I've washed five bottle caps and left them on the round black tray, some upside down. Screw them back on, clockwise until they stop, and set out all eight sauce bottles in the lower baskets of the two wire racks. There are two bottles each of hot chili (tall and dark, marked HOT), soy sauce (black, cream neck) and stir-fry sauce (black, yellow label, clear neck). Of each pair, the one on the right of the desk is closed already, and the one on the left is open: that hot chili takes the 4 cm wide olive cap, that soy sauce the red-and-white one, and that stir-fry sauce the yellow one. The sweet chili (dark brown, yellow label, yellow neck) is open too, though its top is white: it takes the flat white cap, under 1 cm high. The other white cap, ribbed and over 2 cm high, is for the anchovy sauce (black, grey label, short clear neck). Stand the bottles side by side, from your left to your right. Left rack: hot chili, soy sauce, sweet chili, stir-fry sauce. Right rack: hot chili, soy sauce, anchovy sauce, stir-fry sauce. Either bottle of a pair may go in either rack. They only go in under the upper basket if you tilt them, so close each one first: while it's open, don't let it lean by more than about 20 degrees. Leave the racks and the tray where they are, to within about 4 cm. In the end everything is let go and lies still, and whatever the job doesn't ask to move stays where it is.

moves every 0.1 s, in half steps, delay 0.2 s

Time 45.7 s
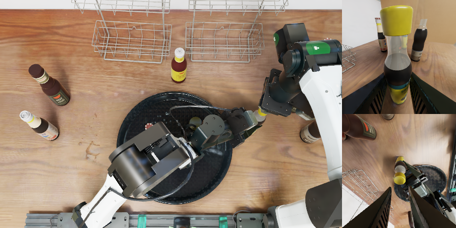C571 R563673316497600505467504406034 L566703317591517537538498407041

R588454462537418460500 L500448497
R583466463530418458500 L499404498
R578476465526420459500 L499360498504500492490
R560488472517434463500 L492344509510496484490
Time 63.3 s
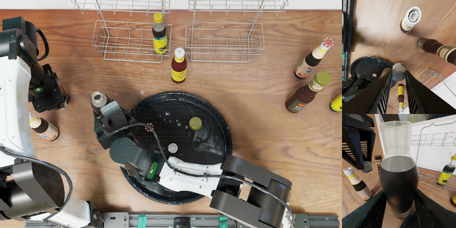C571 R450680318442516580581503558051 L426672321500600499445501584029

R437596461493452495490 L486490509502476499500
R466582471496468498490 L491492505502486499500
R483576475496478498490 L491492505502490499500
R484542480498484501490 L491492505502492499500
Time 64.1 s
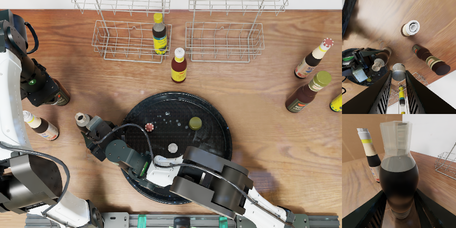C571 R440700314426521564566502575051 L423671323500600499432500573029

R485506484498488501490
R485506484498488501490
R485506484498488501490
R489508486498488501490
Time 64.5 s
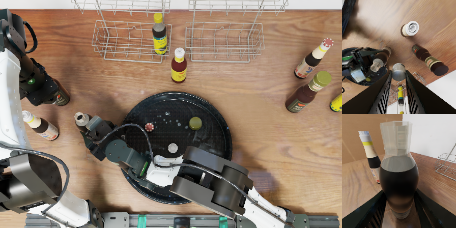C571 R440700314426521564565502576051 L423671323500600499432500573029

R491506489498492501490
R494502492
R497500497
hold
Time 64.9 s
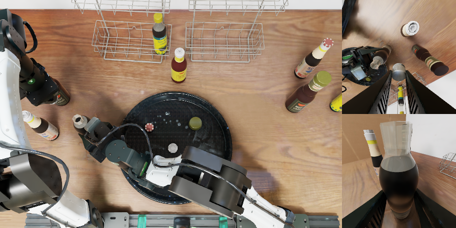C571 R438701312423521560562503578051 L423671323500600499432500573029

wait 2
L517502489500506500500
R498500501 L536502478500512500500
L564504458500522500500
L588500444503530500500
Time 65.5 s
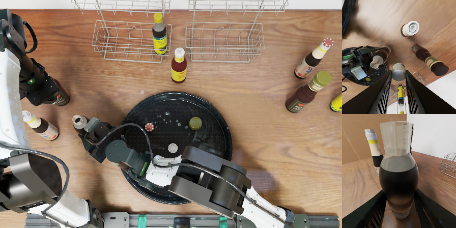C571 R438701312422521560562503579051 L424672322500600498432502573029

L581500450506530501500
L562508460504524502500
L537524475501514502500
L520532484501508502500
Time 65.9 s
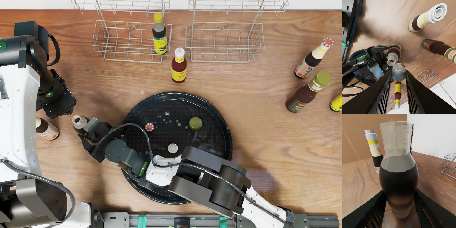C571 R438701312422521560562503579051 L436672315501600499443501582029

L510522490
L508508488
L507500489
L508500491
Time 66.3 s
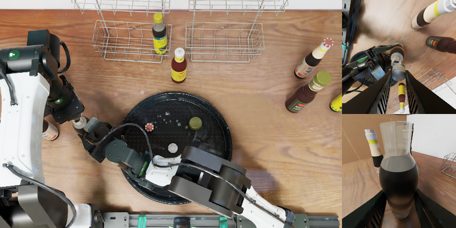C571 R438701312422521560562503579051 L438676314501600498445502583029

L508500491
L507500492
L505498493
L502500496
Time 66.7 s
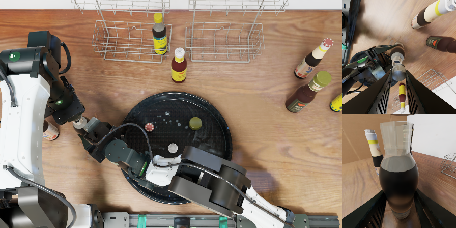C571 R438701312422521560562503579051 L438676313501600499445501584029

hold
hold
hold
hold
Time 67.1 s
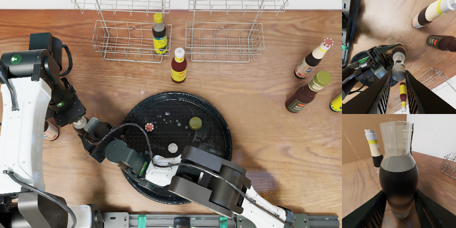C571 R438701312422521560562503579051 L439676313500600499446501584029

L493500498
L488500494498496501500
L489500493
L492500496
L492500496
L492500496
L492500496
L492500496
L493498498
L496500498
hold
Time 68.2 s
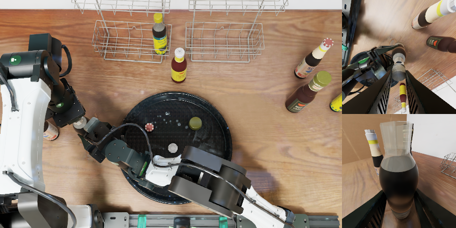C571 R438701312422521560562503579051 L438676312500600499445501583029

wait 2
L499506498
L496514498
L496520498
L497522500
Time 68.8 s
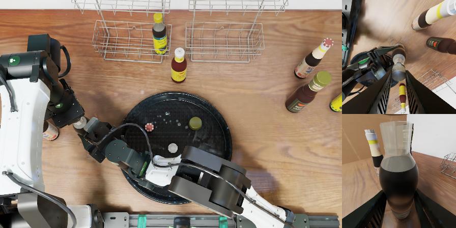C571 R438701312422521560562503579051 L438677312500600499444501583029

L502522499
L501520502
L501520502
L501520502
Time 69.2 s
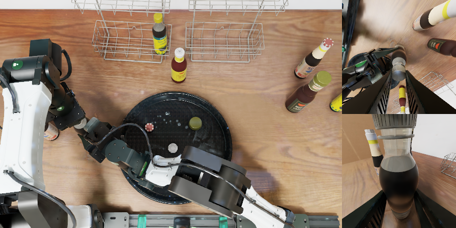C571 R438701312422521560562503579051 L437681312500600499444501583029

L502518499
L503518500
R500496500 L503516500499534498500
R500496500 L502514499497564500500
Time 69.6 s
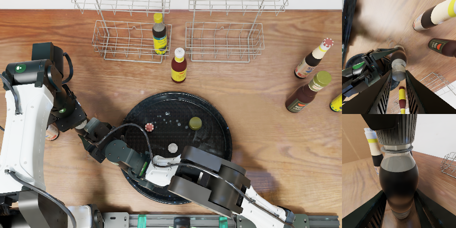C571 R438702312423521560562503579051 L437682312499600500444499583029

R500496500 L502514499496560501500
R500496500 L503512500494542499500
R500496500 L503510500496492498500
L503510500497450497500
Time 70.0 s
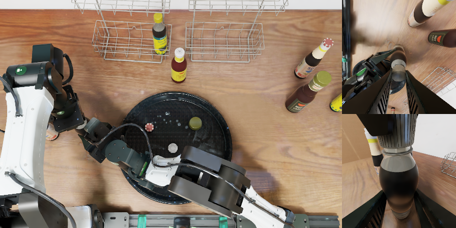C571 R438702312423521560561503579051 L437683312499600501464499593029

L503510500496450498500
L503510500496464498500
R500496500 L503512500496500498500
L503512500494528499500
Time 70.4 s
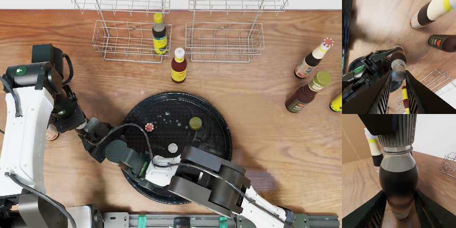C571 R438702312422521560561503579051 L437683312499600501448499585029

L503512500494572499500
L503512497496608501500
L503510497494636502500
L503510497494650502500
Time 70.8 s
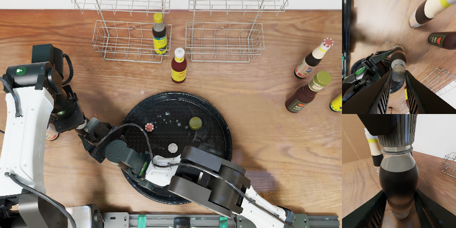C571 R438702312422521559561503579051 L437683312499600501476499597029

L502508499497658503500
L502508499497662503500
L502508496494664502500
R503498503 L502506496494666502500
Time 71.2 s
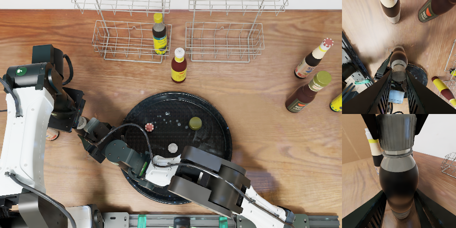C571 R438702312422521559561503579051 L438684311498600502547499588029

R503496503 L502506499497666503500
L500506500497666503500
L500502503497668503500
L498500507495670504500
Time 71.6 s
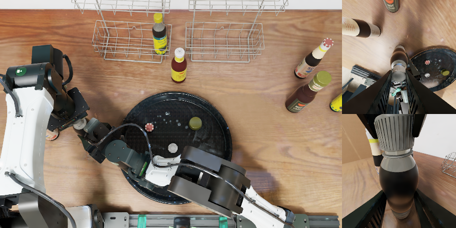C571 R438702312422521559561503579051 L438684311498600503591500541029

L498498507495670504500
L498498510497670505500
L496496508498672504500
L496494511498670504500
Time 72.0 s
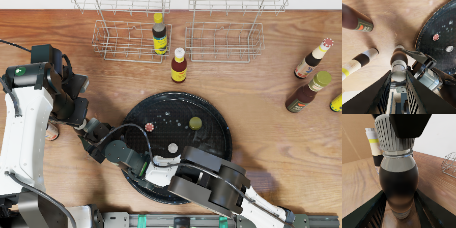C571 R438702312422521559561503579051 L438684310500600503593501464029

L496494514498670504500
L499494514500670503500
L500494516500656503500
L501494514501646502500
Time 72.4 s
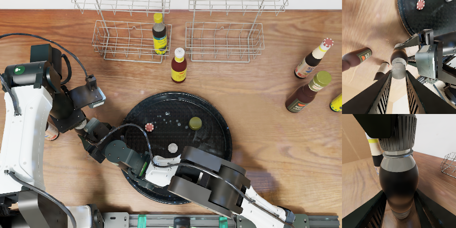C571 R438702312423521560562503578051 L437683310500600502541502409029

L505496509500616500500
L510498502497588497500
L511498501497558497500
L513498500498538494500
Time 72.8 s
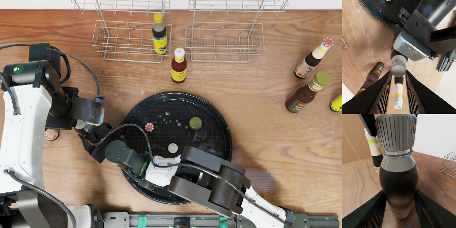C571 R438702312423521560562503579051 L435683311498600503485502401029

L516500500498524491500
L518500500498516491500
L518500500498512491500
R503498503 L518500500498510491500
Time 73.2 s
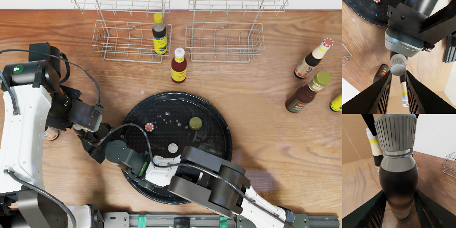C571 R438702311422521559561504579051 L434683311497600503473502404029

L518500500498508491500
L516500500498504491500
L514500499498502491500
L513502500498500491500
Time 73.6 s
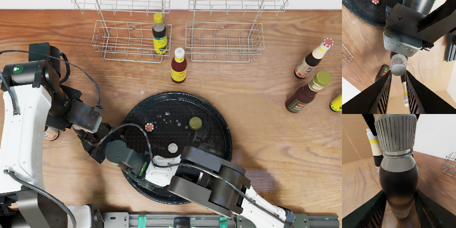C571 R437701311422521559561503579051 L434683311497600503470502405029

L511502501498500494500
L508502501
L507502499
L504502499
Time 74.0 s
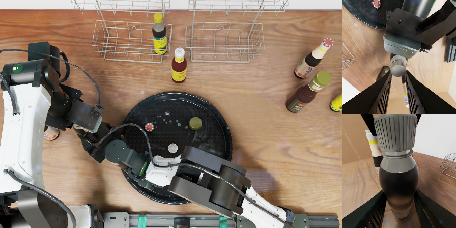C571 R438701312422520560561503579051 L435682311500600502469502405029

L503502500
hold
hold
hold
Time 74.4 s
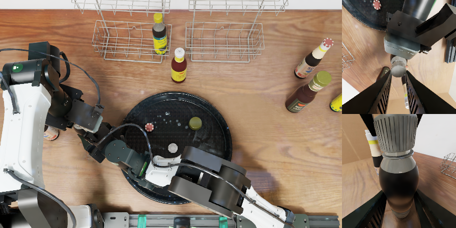C571 R438701312423521560562503579051 L436683311501600502469502405029

hold
L500502500500500500508
L500502500500500500508
L494500502
R499502496 L484500505502498509500
R498502494 L483480504502498509500
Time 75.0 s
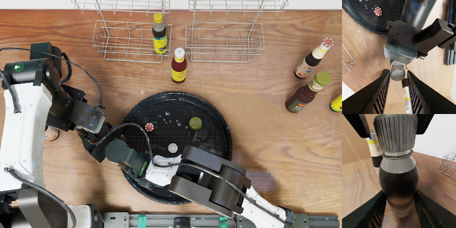C571 R438701312423521560562503578051 L438683310505600501469502405036

R498502494 L484460503502498509500
R498502494 L481442505506490508500
R499502496 L477434506511482507500
R499504496 L466446502519456505500
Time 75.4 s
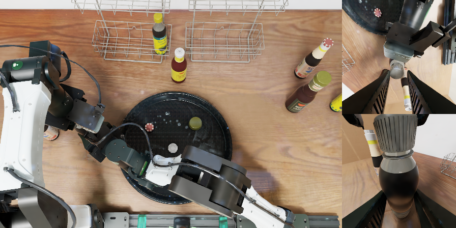C571 R438701312422521560562503579051 L438679309505600499469501405036

R499504496 L455454498527436501500
R499480496 L450456489533418499500
R500454497 L453458484533410496500
R502410499 L456464481532406492500
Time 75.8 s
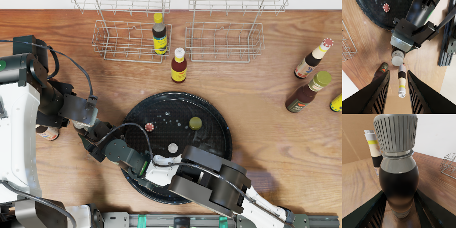C571 R438701312423521560562503579051 L433672310503599510492511401036

R502368499502500506490 L456468481531404490500
R509368505509500514490 L455468480531402488500
R516384513515502519490 L455466480531402488500
R548432533521504519490 L456468481530406489500
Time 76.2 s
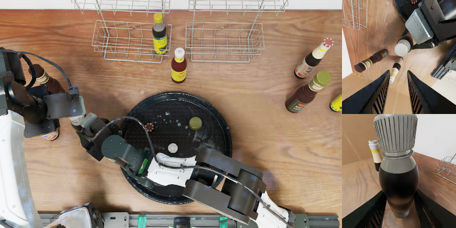C571 R439687312423522560562503579051 L427667308497596527537526411036

R583476551524506517490 L456470481530410489500
R624510570522510508490 L463478483522426492500
R643524575520510502490 L468482482517440496500
R651518568516508500490 L474488487510460500500
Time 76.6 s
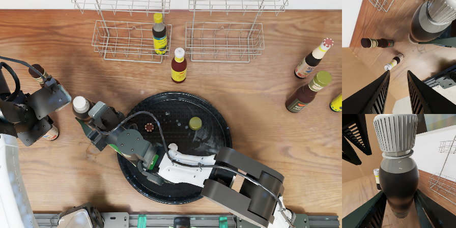C571 R451675319424501565565504576051 L422663306490592538571534438036

R646508559516504500490 L477492488507472502500
R645504545510502497490 L480494491504482505500
R644508538508502494490 L481494492505486506500
R646510531505504493490 L481492492503490507500
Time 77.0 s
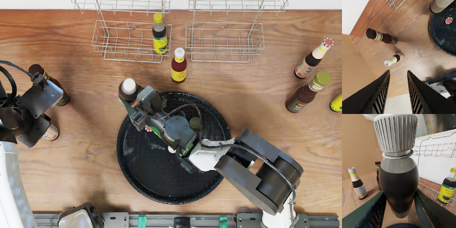C571 R478676332431493572572501569051 L421662306488591539579533448036

R647510525502504493490 L482492491503490507500
R647512522500504490490 L487494493502492506500
R647510520500504490490 L491496495501496504500
R647508522500506490490 L495500497
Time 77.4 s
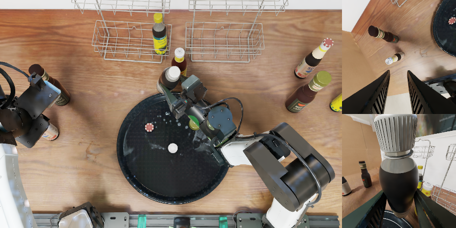C571 R506676339438494578578499563051 L420661305484590540580536452036

R644510522498506488490
R641512527499506486490
R636514531499506486490
R615514533499504486490
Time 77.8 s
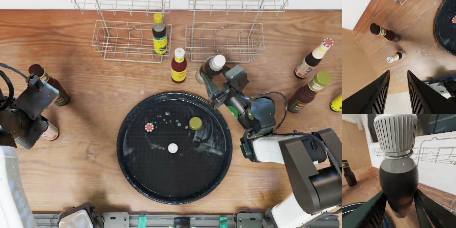C571 R535674346447495584585496553051 L419661305483590540580536453036

R593506538501502486490
R549496548504498486490
R518498557504498489490
R493512555501496492490
